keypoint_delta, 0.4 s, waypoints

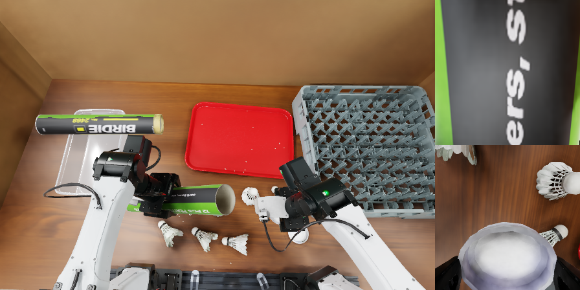R 192 725 115, -14 99 2, -6 -3 100, 67. L -107 690 137, 46 88 -10, 18 2 98, 67. Camera 891, 1 91 41, 100 -1 0

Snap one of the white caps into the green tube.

R498355494387463542406447519 L500500500492499459507501540
